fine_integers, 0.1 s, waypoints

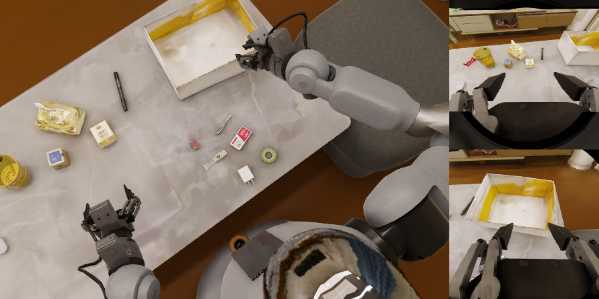R 547 -329 196, 70 -1 -72, -2 -100 -1, 72. L 422 203 244, 82 -14 -56, -16 -99 2, 98. Camera 123 64 1300, 20 -15 -97, -60 -80 0
54650,-32867,19575,-29094,356,-11797,7218,42178,20323,24406,26852,-1941,14305,9840

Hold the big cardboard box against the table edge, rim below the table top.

58872,-37247,17575,-30301,921,-9454,6142,42178,20323,24406,26851,-1941,14305,9840
